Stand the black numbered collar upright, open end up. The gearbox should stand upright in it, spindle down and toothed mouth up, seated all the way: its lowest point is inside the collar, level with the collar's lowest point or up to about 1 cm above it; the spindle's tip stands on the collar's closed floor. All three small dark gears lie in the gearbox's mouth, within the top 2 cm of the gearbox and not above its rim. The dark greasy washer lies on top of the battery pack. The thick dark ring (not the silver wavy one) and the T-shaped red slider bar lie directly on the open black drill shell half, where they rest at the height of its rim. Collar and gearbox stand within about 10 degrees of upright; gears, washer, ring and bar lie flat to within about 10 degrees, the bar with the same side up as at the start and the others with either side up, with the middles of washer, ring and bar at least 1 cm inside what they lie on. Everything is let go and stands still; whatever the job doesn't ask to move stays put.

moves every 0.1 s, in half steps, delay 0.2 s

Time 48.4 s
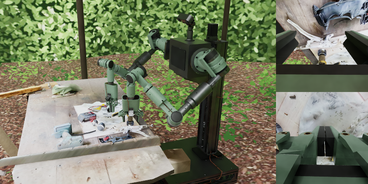C520 R455704708501600500418500557001e485659766 L488690635498592540400499497069e547658580

R611490458501492502500
R609496459501492502500
R598498464500494500500e540504476
R570500475e520500486
R544500486500496500500
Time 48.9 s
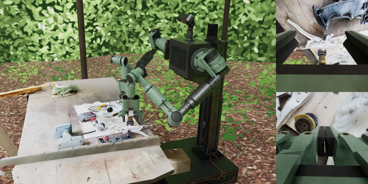C520 R480698698500600500414500552001e496659757 L488690635498592540400499497069e547658580

R519498493
R504498498
hold
hold
hold
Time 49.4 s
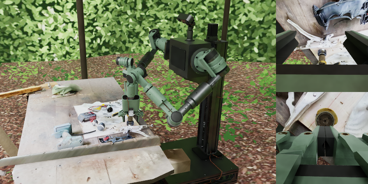C520 R488699695500600500414500550001e499659756 L488690635498592540400499497069e547658580

R495506494
R489514490
R489516492
R494514496
R497508499e487498506
Re487496504
hold
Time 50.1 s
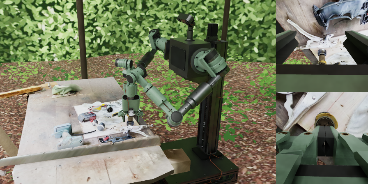C520 R487702694501600501414500551000e499659756 L488690635498592540400499497069e547658580

hold
hold
R499498498
R498498496
R498498496
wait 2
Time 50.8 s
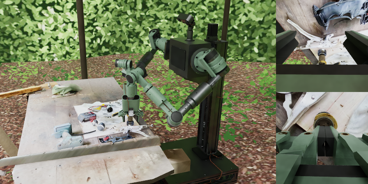C520 R487702694500600501414500550000e497659756 L488690635498592540400499497070e547658580

hold
R500500500500500500519
R500500500500500500519
R500500500500500500517
R500500500500500500506
hold
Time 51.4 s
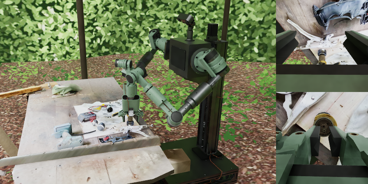C520 R486702694500600501414500550016e497659756 L488690635498592540400499497070e547658580

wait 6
R493494503500504500500
R486488509500508500500
R459484526500522500500
R436484542500534500500
R409492559500548500500
